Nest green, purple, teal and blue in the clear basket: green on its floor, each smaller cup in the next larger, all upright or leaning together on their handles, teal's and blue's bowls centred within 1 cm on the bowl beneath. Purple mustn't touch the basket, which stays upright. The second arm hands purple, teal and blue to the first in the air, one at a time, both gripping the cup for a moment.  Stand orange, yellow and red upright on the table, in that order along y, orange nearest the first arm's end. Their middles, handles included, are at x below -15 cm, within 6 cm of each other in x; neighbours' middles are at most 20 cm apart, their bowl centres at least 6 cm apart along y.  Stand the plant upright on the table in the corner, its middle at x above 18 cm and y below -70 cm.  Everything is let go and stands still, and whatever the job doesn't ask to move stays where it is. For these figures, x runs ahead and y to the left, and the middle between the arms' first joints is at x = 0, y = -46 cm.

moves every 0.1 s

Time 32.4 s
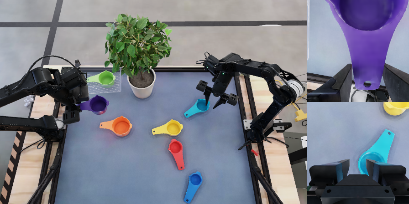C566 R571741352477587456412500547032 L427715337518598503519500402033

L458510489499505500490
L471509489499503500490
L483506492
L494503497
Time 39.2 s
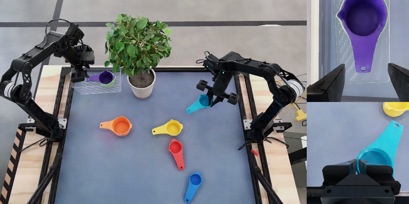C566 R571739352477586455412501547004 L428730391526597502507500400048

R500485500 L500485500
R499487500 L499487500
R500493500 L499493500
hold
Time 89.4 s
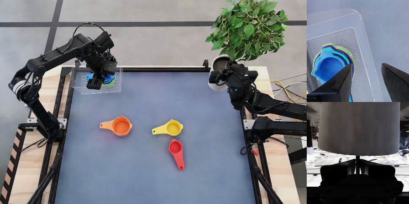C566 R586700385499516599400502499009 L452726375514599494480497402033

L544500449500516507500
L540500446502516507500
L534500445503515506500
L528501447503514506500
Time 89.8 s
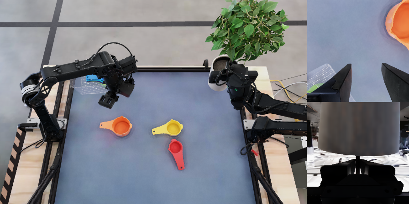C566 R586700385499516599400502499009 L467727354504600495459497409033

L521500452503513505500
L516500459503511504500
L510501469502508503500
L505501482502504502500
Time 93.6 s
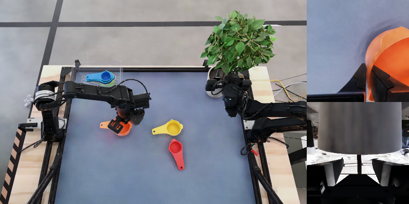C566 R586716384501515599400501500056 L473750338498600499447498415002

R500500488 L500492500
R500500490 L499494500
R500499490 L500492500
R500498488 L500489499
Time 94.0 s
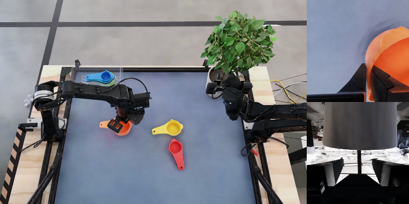C566 R586715379501515599400502500056 L473747338498600499447498415002

R500499491 L500491500
R500499493 L499492500
R500499492 L499490500
R500499490499500500500 L499488500
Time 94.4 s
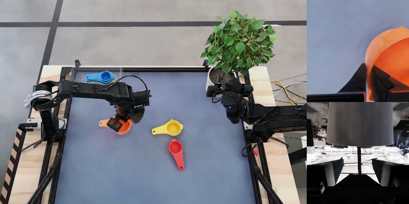C566 R586715376501515599400502500056 L473743338498600499447498415002

R499499494 L500493500
R500499495 L500494500
R500499495 L500492500
R500499494 L500492500
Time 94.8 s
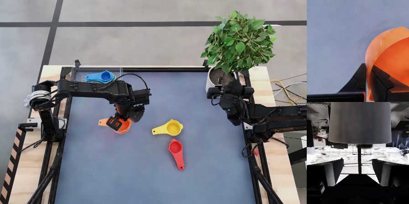C566 R586714374500515599400502500056 L473741338498600499447498415002

R499499495 L500493500
R499499496 L499493500
R500499496 L499494500
R500499497500500500476 L500494500
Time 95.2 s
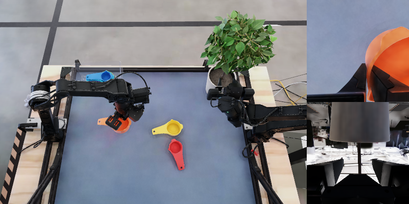C566 R586714372500515599400501500052 L473738338497600499447497415002

R500498497500500500476 L500495500
R499498498500500500485 L500495500
R500498498 L500495500
R500498498 L500495500
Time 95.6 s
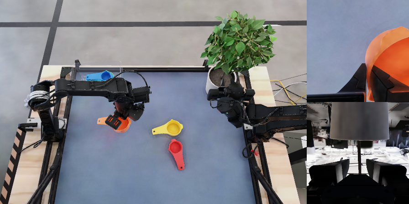C566 R586713371500515599400501500033 L473736338497600499447497415002

R500498498 L500494500
R499498497 L500494500
R499498498 L500494500
R500498498 L500495500
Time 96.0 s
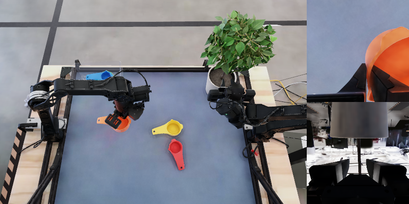C566 R585712370500515599400501500033 L473734338497600499447497415002

R500498498 L500495500
R500498498 L500496500
L500498500
hold
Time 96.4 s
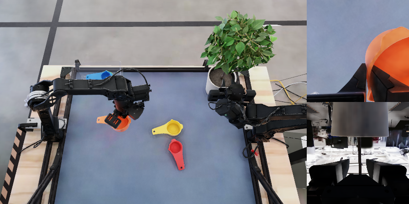C566 R586712370500515599400501500033 L473733338497600499447497415002

hold
hold
R493500499499498500500
R477502495495492500500
R455506487489485499500
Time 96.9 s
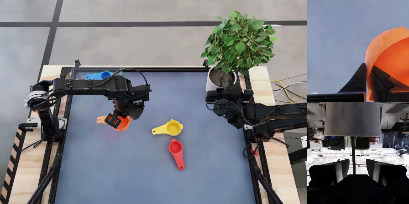C566 R580712368494519598400501493033 L473733338498600499447498415002

R436513476483479498500
R426520463478476497500
R424528448473477495500
R430535433470479492500
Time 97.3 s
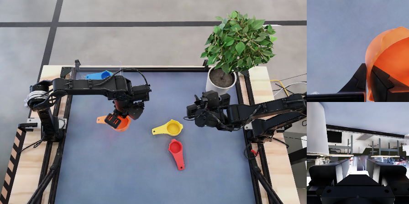C566 R552721352468550580407499463033 L473733338498600499447498415002

R443539423470483488500
R458541419471487485500
R473539421474492484500
R486534431479496485500
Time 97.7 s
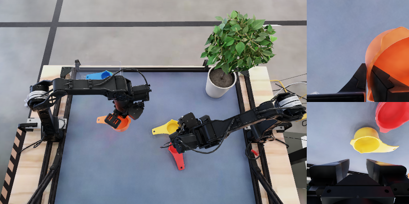C566 R537736321471581550414500450033 L473733338498600499447498415002

R496526447486499487500
R500516468492500492500
R500506487497500497500
R500502498
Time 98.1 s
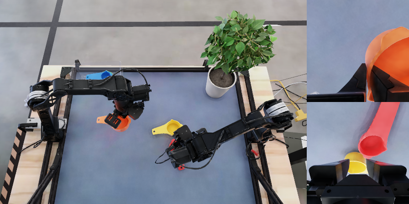C566 R536741310479588542414503449033 L473733338498600499447498415002

hold
hold
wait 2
L502500495
L504501481500503500499
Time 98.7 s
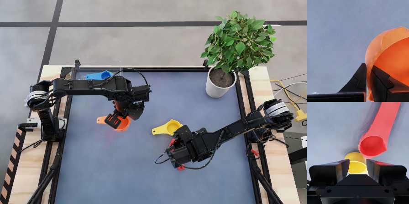C566 R537741310479588542414504449033 L474733336498600499446498416002

L508501462500507499499
L508502444500510499499
L505503431500512500499
L499503423499514500499
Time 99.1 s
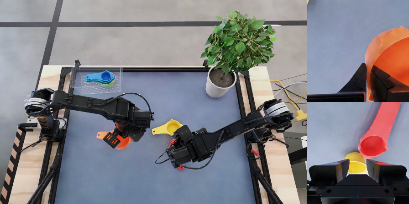C566 R537741310479588542414504449033 L476734314498600500435499424002

L492503419499515500499
L485503421499514500499
L480504428500513500499
L478503439500511500499
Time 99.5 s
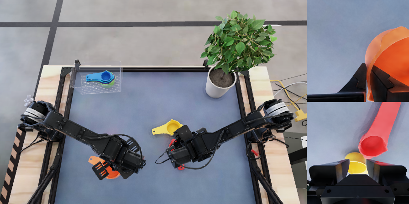C566 R537741310479588542414504449033 L469735284498600500421498438002

L480502454500508500499
L487501473500505500499
L495500489
L499500498
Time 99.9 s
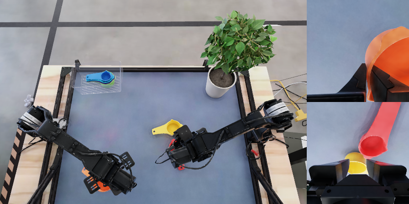C566 R537741310479588542414504449033 L464736275498600501418499443002

L501500500
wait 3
R500504499 L500506500
R499507500 L501512500
R500510500 L500516500
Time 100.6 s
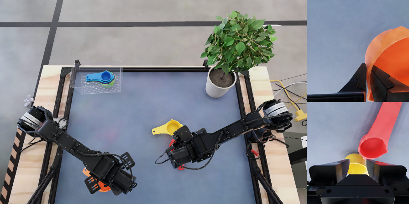C566 R537743310479588542414504449033 L464738275498600500418499443002

R500509500 L499515500
R500510500 L499514500
R500511500 L500515500
R500511500 L500515500
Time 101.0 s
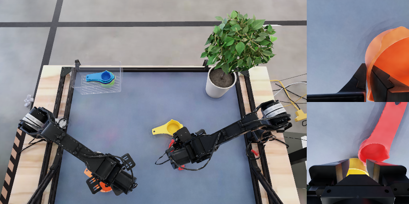C566 R537747310479588542414504449033 L464744275498600500418499443002

R500512500 L500514500
R500513500 L500515500
R500513500 L500513500
R500511500 L500510500
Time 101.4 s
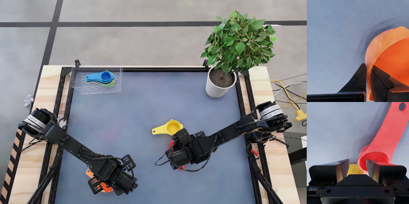C566 R537752310479588542414504449033 L464749275498600500418499443002

R500506500500501500468 L499505500500500500523
R500502500500501500468 L499502500500500500523
R500500500500500500481 L499501500500500501517
hold
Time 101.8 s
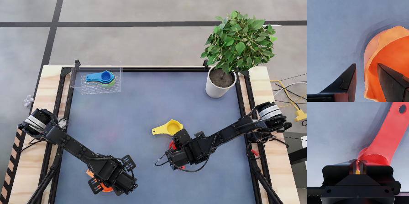C566 R537753310479588542414504450004 L464750275498600501418499443023

hold
hold
hold
R500495500 L500495500
R500489500 L500492500
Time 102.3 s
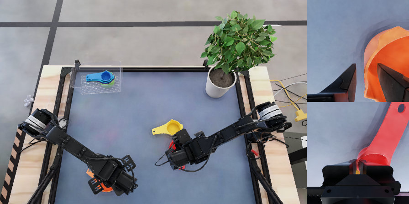C566 R536752310479588542414504450004 L464749275498600500418498443023

R500487500 L500491500
R500487500 L500491500
R499486500 L500490500
R499484500 L499490500
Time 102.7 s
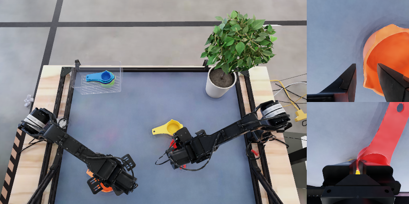C566 R537747310480588542414504450004 L464746275497600501418498443023

R499484500 L500490500
R499484500 L501489499499500499509
R499484500 L500489500500500499509
R500484500 L500489500500500500506
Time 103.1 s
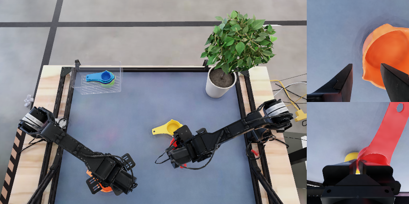C566 R537741310480588542414504450004 L464742275498600500418498443031

R500484500 L500490500
R499483500 L500490500
R499487500 L500492500
R499494500 L500495500
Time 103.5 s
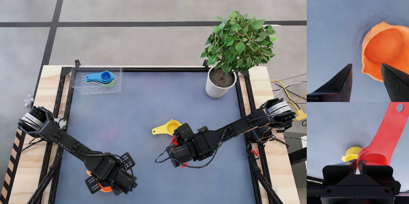C566 R537735310480588542414504450004 L464739275498600500418498443032

L500498500
hold
hold
R496499492499499500498
R489500472499496500498
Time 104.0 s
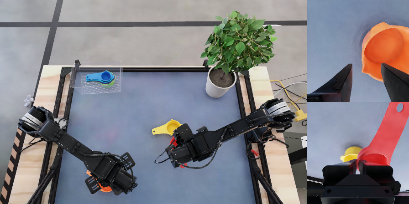C566 R535735308479589541414504448004 L464739275498600500418498443032

R482503449499494500498
R482506436500492500498
R487507438500493500498
R494506457500495500498
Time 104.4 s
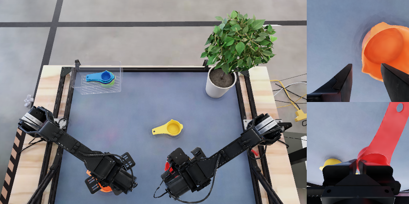C566 R530737285475589539420504440004 L464738275498600500418498443032

R498503482
R499501497
R500500500
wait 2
L507498503499497499500
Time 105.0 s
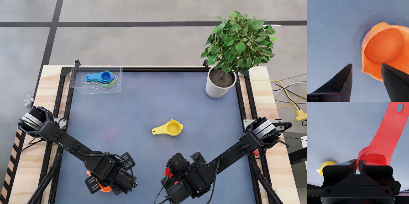C566 R529738282475589539420504439004 L465738275498600500418498443032

L525493514498488498500
L549485529497476495500
L565480547497465493500
L570478564496460493500
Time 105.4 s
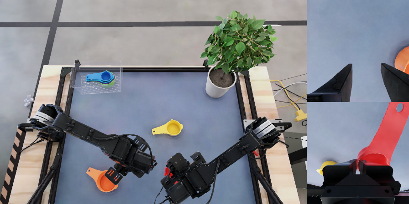C566 R529738282475589539420504439004 L485733288505600497444500417032

L565479577496460493500
L553481579497463493500
L537485568498470494500
L521490544498481496500
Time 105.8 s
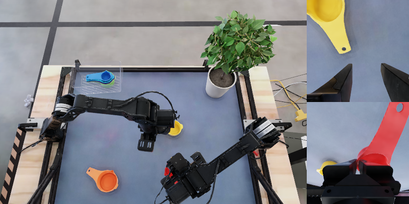C566 R529738282475589539420504439004 L505727316515599499488500401032

L508496518499492498500
L502500503
hold
hold
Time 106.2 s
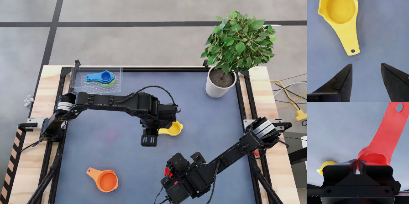C566 R529738282475589539420504439004 L506726319516599499491500400032

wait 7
L517509501500498497500
L552527501499494490500
L577543501498490485500
L565538501498491486500
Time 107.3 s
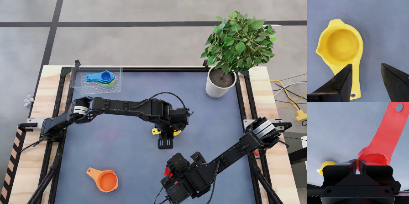C566 R529738282475589539420504439004 L526738319529596499500499400032

L531519501499496493500
L507504501
hold
hold
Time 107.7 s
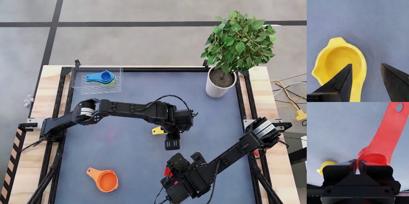C566 R529738282475589539420504439004 L530742319533594500503499400032

hold
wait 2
R500506500 L501504499
R500512500 L501508500
R499515500 L501510500
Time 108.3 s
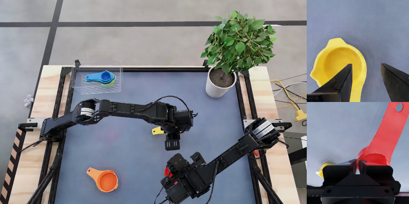C566 R529741282475589539420504439004 L531743319533594500502499400032

R499513500 L501510500
R499513500 L500511500
R500515500 L500512500500499500500
R500514500 L500512500
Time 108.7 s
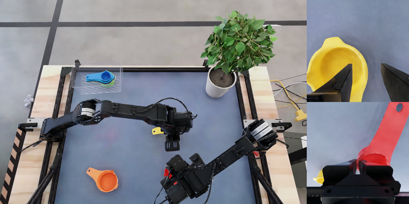C566 R529746283475589539420504439004 L531747319534594500502499400032

R500514499 L500512501
R500514500 L500513500
R500512500 L500514500
R499509500 L500512500
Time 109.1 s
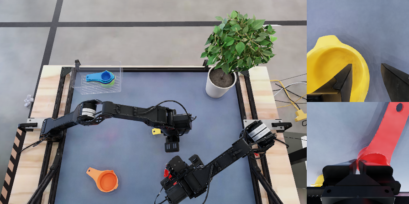C566 R530752283475589539420504439004 L531752319534594500503499400032

R499505500500500501522 L500508500500500501468
R500502500500500500522 L499503500500500501468
R500500500500500500516 L500501500500500500481
hold
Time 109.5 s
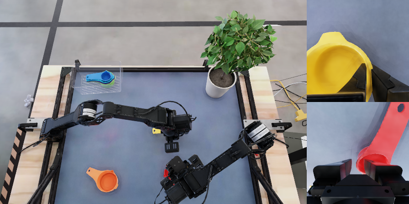C566 R530753283475589539420504440024 L531753319534594500503499400003

L499502501
hold
hold
R500494500 L499495500
R500488500 L499489500
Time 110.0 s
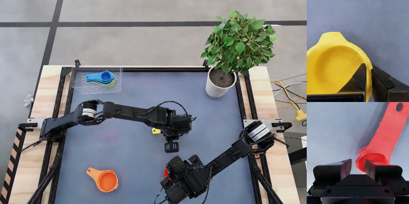C566 R529751283474589539420503439024 L531752319533594500503499400003

R500487500 L500488500
R500487500 L501485500
R500487500 L500484500
R500485500 L500484500
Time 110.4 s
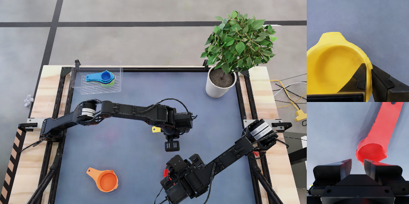C566 R529746282474589539420503439024 L531747319533594500503499400003

R500485500 L500484500
R500485500500500500525 L500484500
R500484500500500500525 L500483500
R500484500500500500515 L500483500
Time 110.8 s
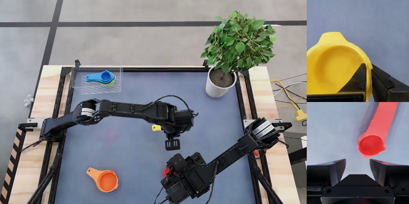C566 R529740283475589539420504439047 L531741319533594500503499400003

R500485500 L500484501
R500485500 L500485500
R500488500 L500487500
R500494500 L500493500
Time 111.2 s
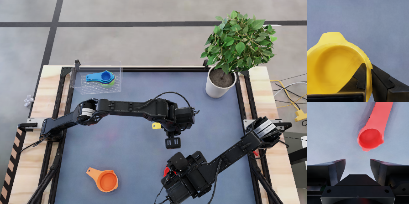C566 R529735283475589539420504439048 L531735319533594500503499400003

L501499500
hold
hold
hold
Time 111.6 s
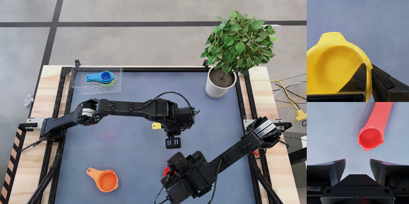C566 R529735283475589539420504439048 L531735319533594500503499400003

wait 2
L495493498500502500499
L481478493499506501499
L464461488497511501499
L451451484496515501499
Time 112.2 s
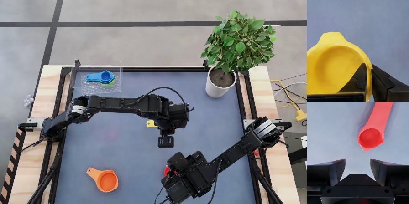C566 R529735283475589539420504439048 L522725316532595494493496400003

L445453484496516501499
L449463485496514501499
L465476490497509500499
L485491495498504500499
